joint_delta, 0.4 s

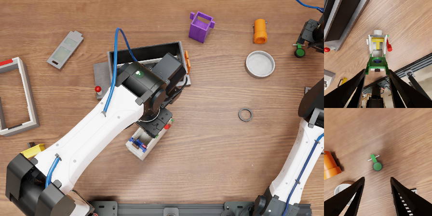R joints -20 147 142 -74 0 6, 508 -440 79, 18 -8 -98, -44 -90 0, 55. L joints -40 95 85 -81 0 -2, 227 63 172, 0 -1 -100, -62 -79 1, 48. Camera 28 35 895, 31 -1 -95, 0 -100 1

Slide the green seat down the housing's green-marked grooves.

R500500500500500500499 L498498474523499499455
